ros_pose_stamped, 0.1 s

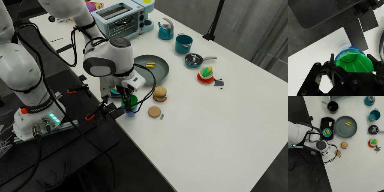R 302 -197 84, -2 -3 -100, 46 89 -3, 78. Camera 44 -638 791, 39 48 -78, 78 -63 0
pose: {position: {x: 0.3021, y: -0.1965, z: 0.0844}, orientation: {x: -0.238, y: -0.971, z: 0.016, w: 0.006}}
gripper: {position: 0.0776}

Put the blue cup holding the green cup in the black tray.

pose: {position: {x: 0.3279, y: -0.1538, z: 0.1183}, orientation: {x: -0.194, y: -0.981, z: -0.001, w: 0.002}}
gripper: {position: 0.0379}
